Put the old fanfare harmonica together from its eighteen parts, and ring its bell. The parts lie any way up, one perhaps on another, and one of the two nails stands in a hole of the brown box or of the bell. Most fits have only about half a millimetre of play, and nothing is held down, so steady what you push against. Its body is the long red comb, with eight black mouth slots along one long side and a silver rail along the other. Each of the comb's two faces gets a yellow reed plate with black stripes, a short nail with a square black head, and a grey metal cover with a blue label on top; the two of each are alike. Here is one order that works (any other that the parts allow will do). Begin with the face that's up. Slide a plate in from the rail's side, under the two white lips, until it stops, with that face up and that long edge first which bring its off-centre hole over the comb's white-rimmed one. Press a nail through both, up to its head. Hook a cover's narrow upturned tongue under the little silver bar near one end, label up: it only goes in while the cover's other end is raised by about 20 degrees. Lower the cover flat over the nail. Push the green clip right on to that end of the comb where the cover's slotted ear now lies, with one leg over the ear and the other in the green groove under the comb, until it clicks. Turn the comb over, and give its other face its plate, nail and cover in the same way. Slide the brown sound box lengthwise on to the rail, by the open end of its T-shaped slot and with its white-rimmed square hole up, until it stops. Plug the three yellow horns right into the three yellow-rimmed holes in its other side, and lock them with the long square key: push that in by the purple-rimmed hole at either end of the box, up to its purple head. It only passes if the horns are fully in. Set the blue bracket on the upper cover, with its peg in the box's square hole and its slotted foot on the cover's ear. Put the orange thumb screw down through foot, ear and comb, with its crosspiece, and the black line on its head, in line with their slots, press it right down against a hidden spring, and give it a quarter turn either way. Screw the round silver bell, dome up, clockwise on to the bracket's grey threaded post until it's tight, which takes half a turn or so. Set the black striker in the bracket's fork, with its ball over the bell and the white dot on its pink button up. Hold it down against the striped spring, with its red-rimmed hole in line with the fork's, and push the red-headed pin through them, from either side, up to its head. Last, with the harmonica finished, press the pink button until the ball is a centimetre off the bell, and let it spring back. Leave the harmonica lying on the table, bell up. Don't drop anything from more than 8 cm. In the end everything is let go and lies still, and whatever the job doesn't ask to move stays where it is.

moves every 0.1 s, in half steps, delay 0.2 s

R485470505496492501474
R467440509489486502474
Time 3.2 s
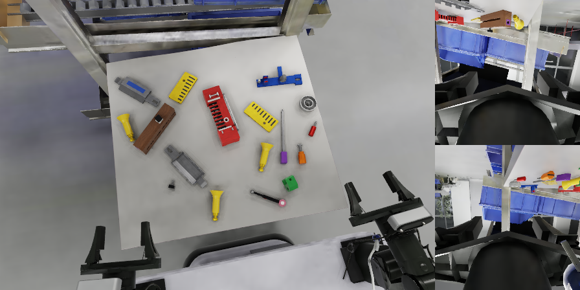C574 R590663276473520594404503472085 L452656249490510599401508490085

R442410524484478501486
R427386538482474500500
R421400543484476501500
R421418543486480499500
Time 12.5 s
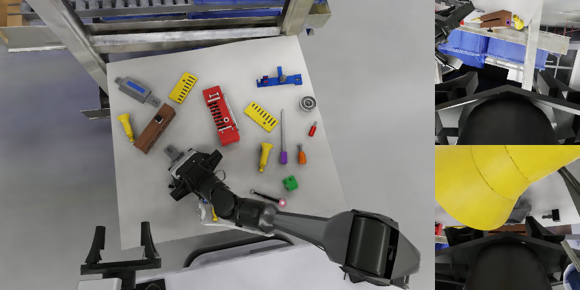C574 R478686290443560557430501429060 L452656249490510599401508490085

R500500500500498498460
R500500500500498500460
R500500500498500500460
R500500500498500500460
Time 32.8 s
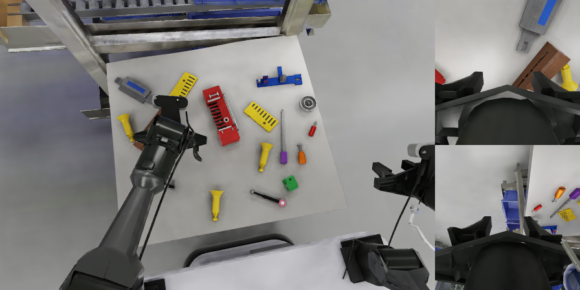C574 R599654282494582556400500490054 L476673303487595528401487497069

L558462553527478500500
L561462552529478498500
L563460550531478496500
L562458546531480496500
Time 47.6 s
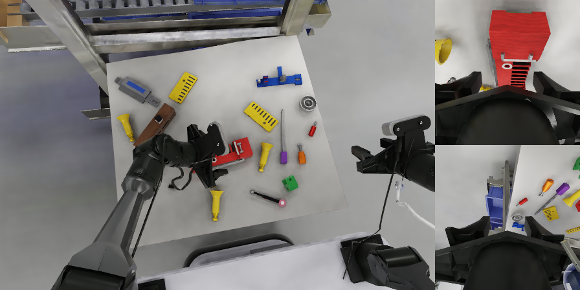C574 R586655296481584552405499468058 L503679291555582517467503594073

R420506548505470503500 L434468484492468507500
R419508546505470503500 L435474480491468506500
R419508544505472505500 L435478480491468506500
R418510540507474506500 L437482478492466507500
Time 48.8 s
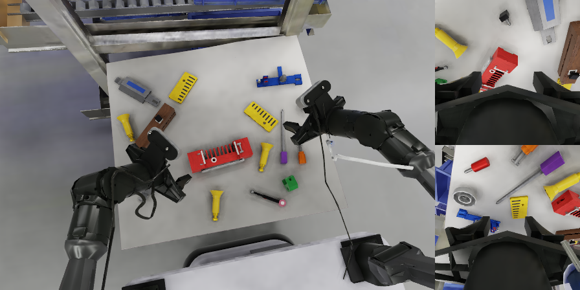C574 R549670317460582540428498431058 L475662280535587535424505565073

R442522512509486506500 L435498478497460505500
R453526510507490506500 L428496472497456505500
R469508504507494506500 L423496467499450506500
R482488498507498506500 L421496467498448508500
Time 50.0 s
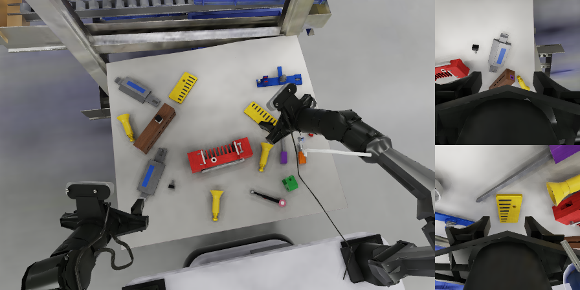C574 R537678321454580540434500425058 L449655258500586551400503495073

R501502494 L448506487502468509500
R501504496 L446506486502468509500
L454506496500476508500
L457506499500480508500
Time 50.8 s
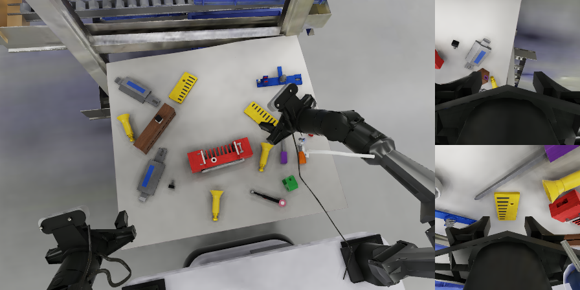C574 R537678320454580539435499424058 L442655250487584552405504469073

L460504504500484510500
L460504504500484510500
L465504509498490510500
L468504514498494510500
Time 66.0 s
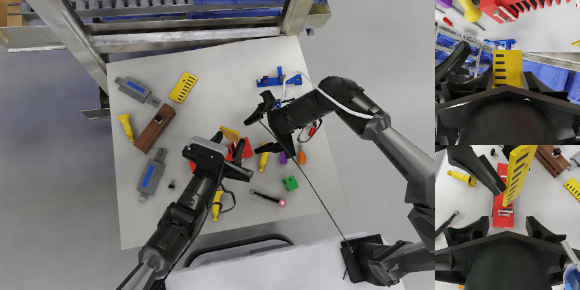C574 R523668301444581485468495595062 L510657298541541582409523534043

R503528495498502491500 L487520501464480470490
R505512497501502494500 L490520500464478470490
R507504497 L490522498464478470490
R507504497 L491522496463478472490
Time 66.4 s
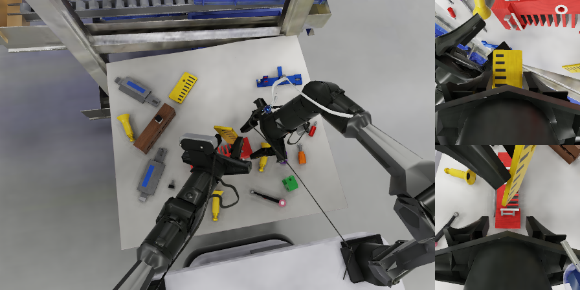C574 R522674299447582481469501595062 L509659298540549578412544518043

R507504497 L491522496463478472490
R507504497 L491522494463478472490
R504500499 L493522492463478472490
R502496498 L494524489461476473490
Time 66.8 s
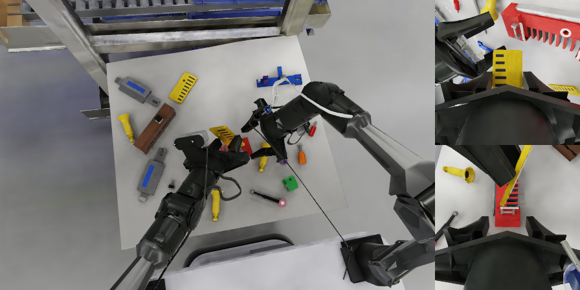C574 R523675299448583482470502595062 L509661298539556573420560497043

R500494498 L494524489461476473490
R500494500 L493524486460476475490
L491524486462478478490
L493524484460476477490
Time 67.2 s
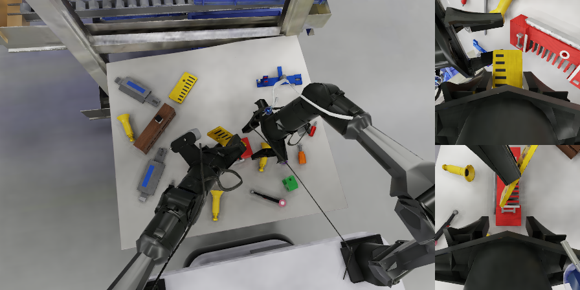C574 R523675299448584483470501595062 L509663297539563568433569474043

L494526482460476475490
L494526478458474475490
L495526476458476477490
L497524475458474477490
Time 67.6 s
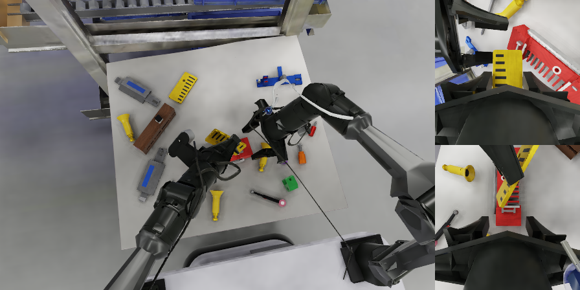C574 R523675299448584483470501595062 L509665295539569561448571453043

L497524475456474478490
L498524473456474478490
L498526471456474478490
L499526467453474480490
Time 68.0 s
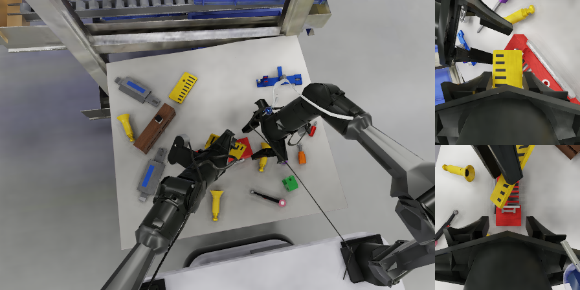C574 R523675299448584483470501595062 L509667294539574554465566434043

L499526465453474480490
L500526463451474481490
L500524461451472481490
L501524459451472481490
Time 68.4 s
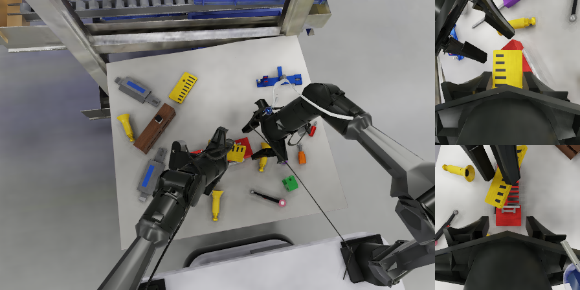C574 R523675299448584483470501595062 L509669292540579546484555418043

L501524457451472481490
L501524455448472483490
L502524453446474482490
L502522453448474485490
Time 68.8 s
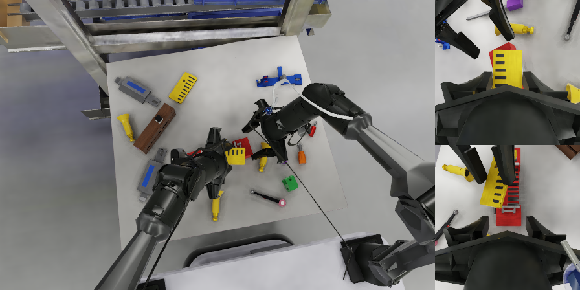C574 R523675299448584483470501595062 L510671289541583537503540408043

L502522451450476487490
L502518453457482489490
L502520451457484491490
L503520449455484490490
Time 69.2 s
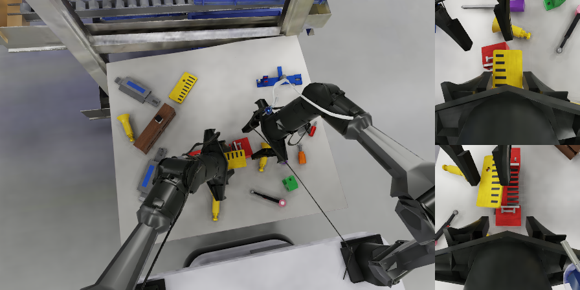C574 R523675299448584483470501595062 L510672287542586529520522405043

L502518451455484490490
L501514455463490492490
L501512457472498496490
L502510460478502497490
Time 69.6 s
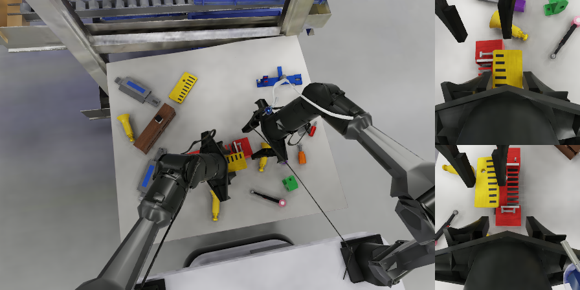C574 R523675299448584483470501595062 L510673286543588523530510405043

L502510460478504497490
L502510460478504497490
L502510460478504497490
L501508465482504498490
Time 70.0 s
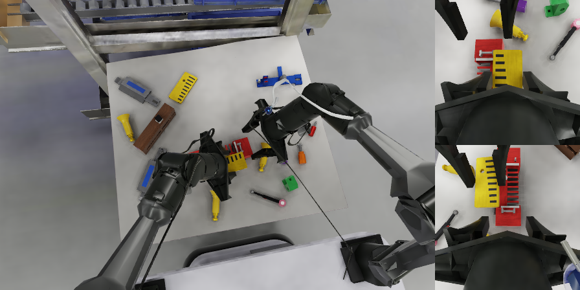C574 R523675299448584483470501595062 L510674285543588521531508405043

L500506473486502499490
L498506481490502500490
L499504487
L500502492
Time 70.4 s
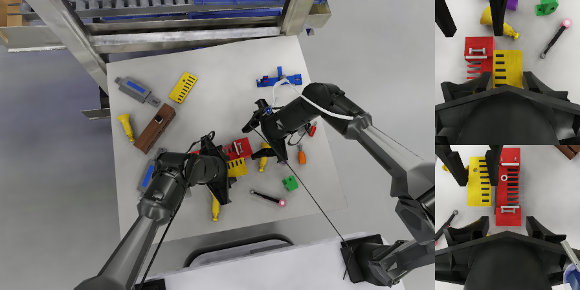C574 R523675299448584483470501595062 L510674282544589515530501405043

L499502496
hold
hold
hold
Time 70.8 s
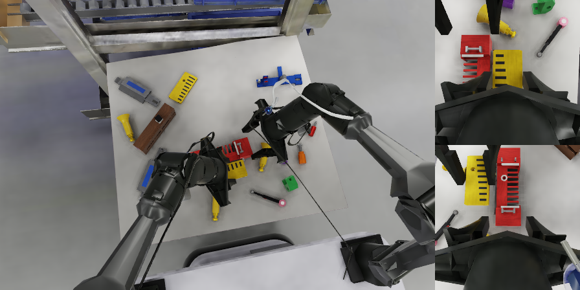C574 R523675299448584483470501595062 L510674281544589514530500404043

R498512500
R498526500498500500500
R498534498
R497542495
R495544493
R493542492
R495532493
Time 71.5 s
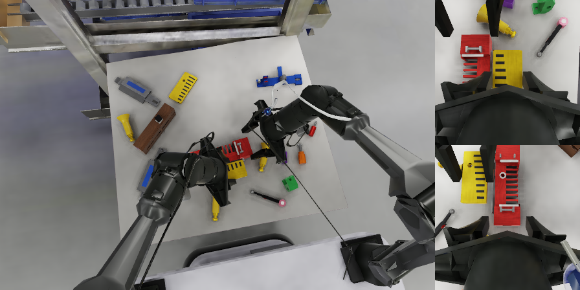C574 R522679299448584484470500595062 L510674281544589514530500405043

R495530493
R497528493
R497532493
R497528493
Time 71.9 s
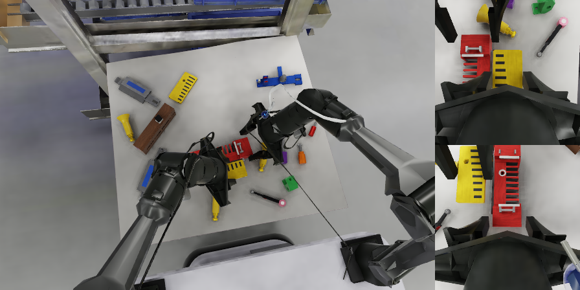C574 R522681299448584484470500595062 L510674281544589514530500405043

R497528493
R497528495
R499524496
R501520494
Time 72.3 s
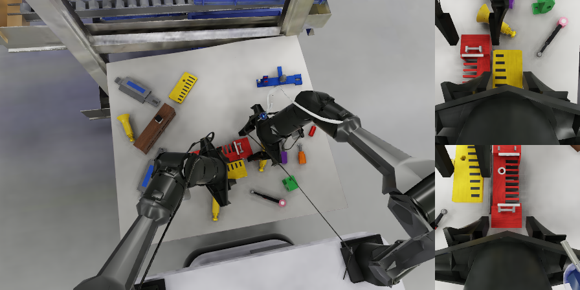C574 R521683299448584484470500595062 L510674281544589514530500405043

R501516494
R502516492
R502514492
R502514492
R501512494
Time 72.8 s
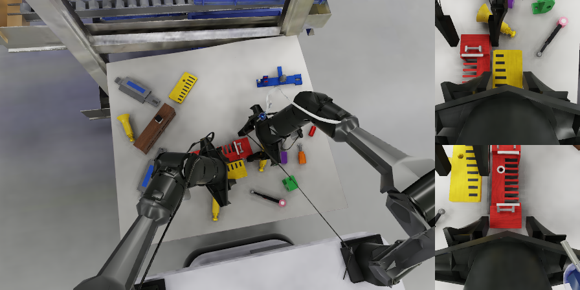C574 R521684299448584484470500595062 L510674281544589514530500405043

R501508496
R500504498
hold
hold
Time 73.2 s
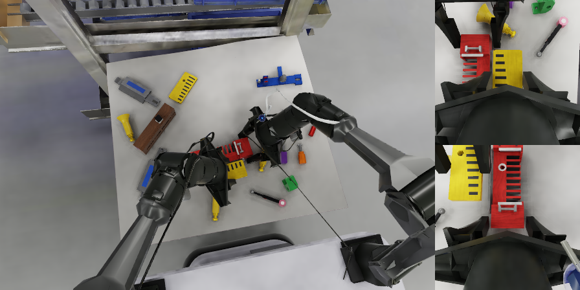C574 R521686299448584483470501595062 L510674281544589514530500404043

hold
hold
R500500500502500498460
R500500500502500498460
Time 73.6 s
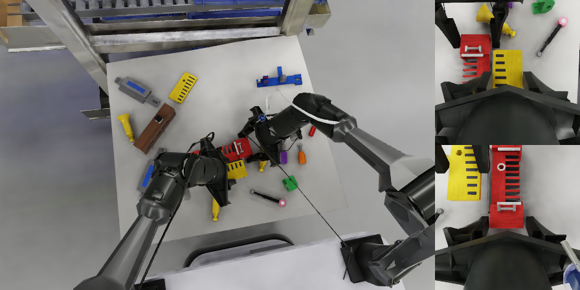C574 R521686299448584483470501596062 L510674281544589514530500404043

R500500500500500500460
R500500498500500500460
R500500498500500500460
hold
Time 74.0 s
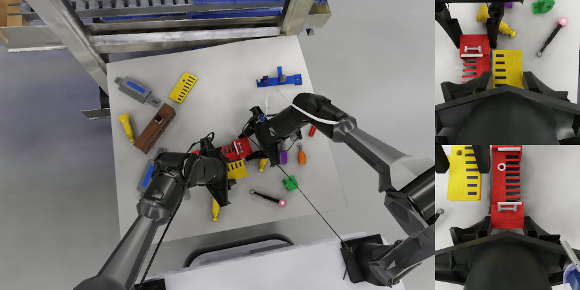C574 R521686299448584483470501595050 L510674281544589514530500404043

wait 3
L498514500498498500490
L496524501
L493530503498496502490
L494524507
L496518507
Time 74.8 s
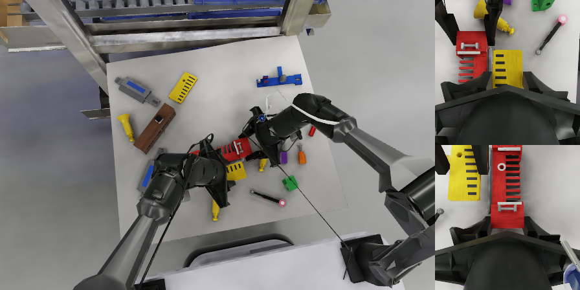C574 R521686299448584483471501596050 L510677280544589512530498405043

L498516508500496500490
L498518508
L501508513
L503498517504500499490
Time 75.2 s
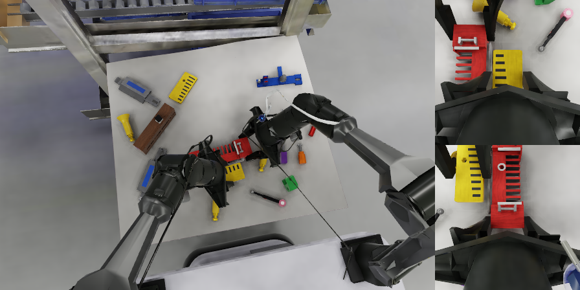C574 R521686299448584483471501596050 L509680280543589512531497405043

L503494515
L503492515
L503492513
L503492513
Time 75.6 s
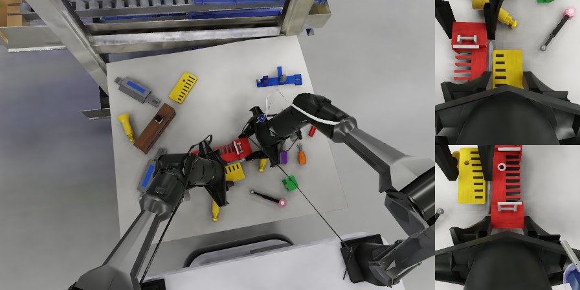C574 R521686299448584483471501596050 L509681281543590511531497405043

L503492513
L503492513
L502494511
L501496506
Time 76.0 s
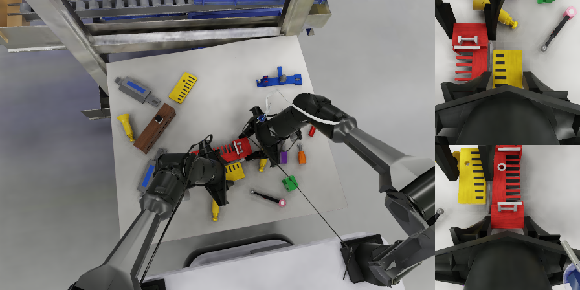C574 R521686299448584483471501596050 L509680281543589512531498405043

L501498504
hold
hold
hold
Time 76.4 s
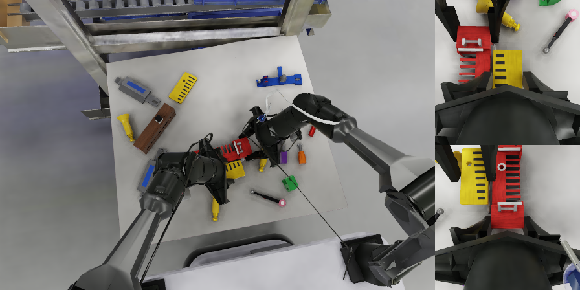C574 R521686299448584483471501596050 L509680282543589513531499405043

hold
L501496506
L502492511500500498490
L499492512
L496496509
L497498512
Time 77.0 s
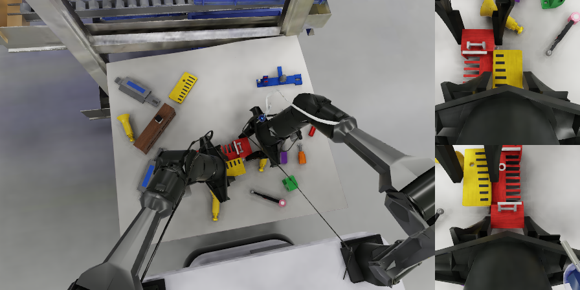C574 R521686299448584483471501596050 L510679284544589513531499405043

L497498514502500498490
L497502516
L494506517
L494504519
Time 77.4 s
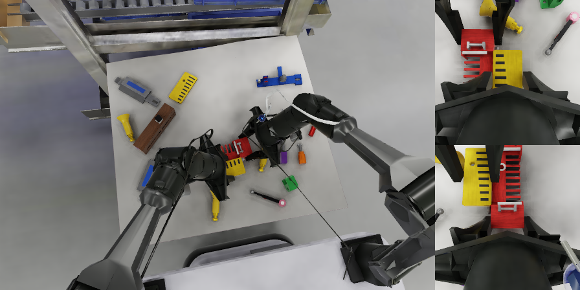C574 R521686299448584483471501596050 L510679284544589512529498404043

L492502519504498501490
L491500523
L491498525
L491502525
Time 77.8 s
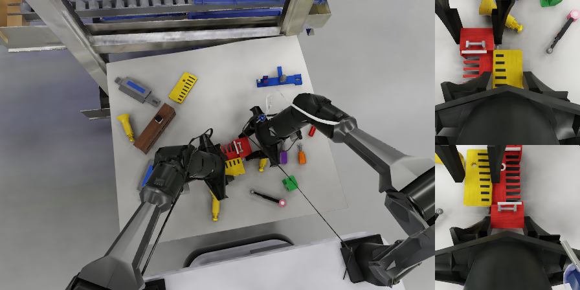C574 R521686299448584484471500596050 L509680284545589510528497404043

L491506523504494501490
L491504521504494501490
L494502519504494501490
L494502519504494501490
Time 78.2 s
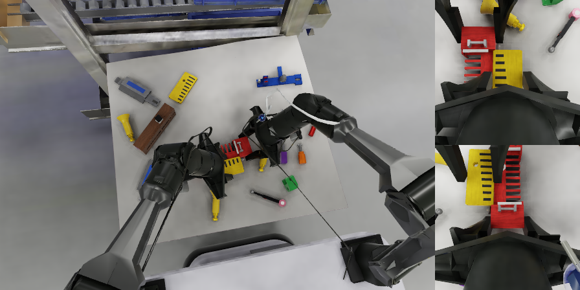C574 R521686299448584484471500596050 L509680285545589510528497404043

L494502519504494501490
L494502519504494501490
L494502517504494501490
L494502517504494501490
L495502515504494501490
L495502515504494501490
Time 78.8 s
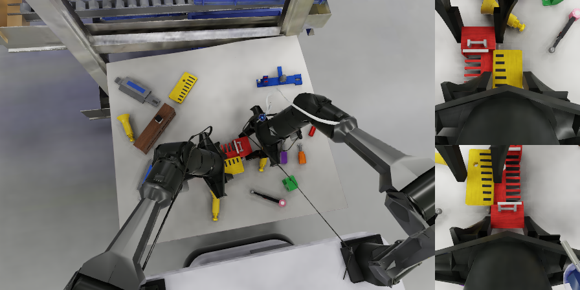C574 R521686300448584484471500596050 L509680285545589510528496404043

L495502515504494501490
L495502515504494501490
L495502515504494501490
L495502515504494501490
L495502515504494501490
L495502515504494501490
L495502515504494501490
L497500514
L501498515504496501490
L495504515
L490508516504494501490
L489504512504496501490
L490500510
L491496512504496499490
L493492513506496499490
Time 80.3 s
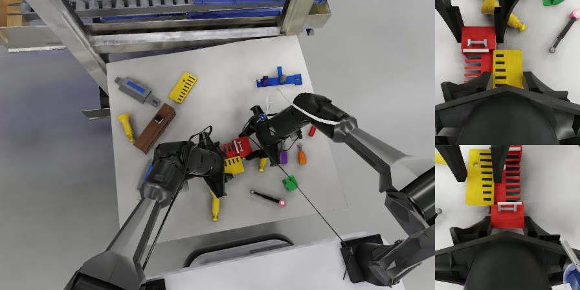C574 R521686300448584484471500596050 L509680286544589510529497404043

R501500504 L505496495500502502490
R503500507 L513502486496506501490
R503500507 L513504486496506501490
R503500507 L513506486498506500490
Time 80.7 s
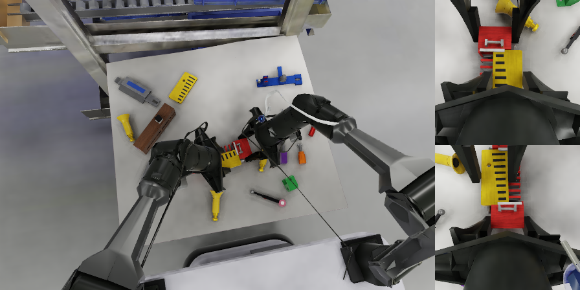C574 R521686298448584483470501595050 L507680289544589515533499406043

R501500506 L509504486
R501500506 L503502486
R501498506 L505502485
R501498506 L505502485
R501500504 L507502485
R501500504 L508502483
R501500504 L508502483
R501500504 L507502485
L507502485
L505502487
L505502487
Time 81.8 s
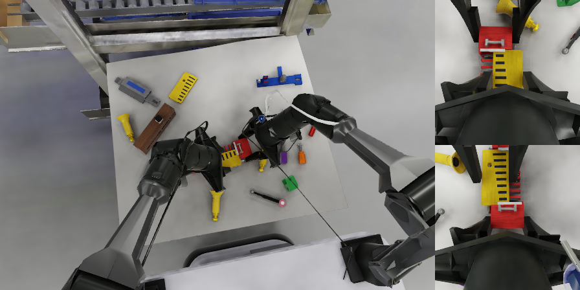C574 R521686299448584483470501595050 L507680290544589515532500405043

L503502486
L503502488
L503502488
L502502490
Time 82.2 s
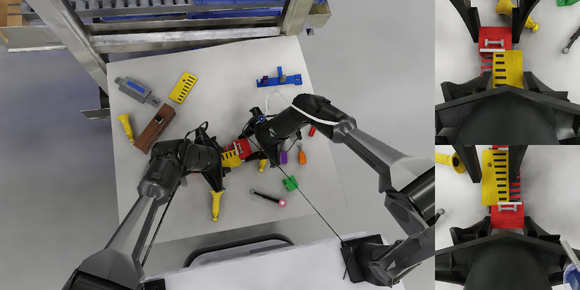C574 R521686299448584483470501595050 L507680289544589515532500405043

L504502493
L504502493
L502502492
L502502492
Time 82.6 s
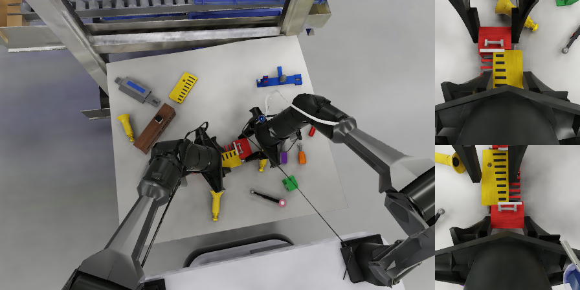C574 R521686299448584483470501595050 L507680289544589515531500405043

L501502494
L501502496
L501502496
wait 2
L500502502498498502514
L496504507495498503507
L495502513495500503505
L490498527502500502500
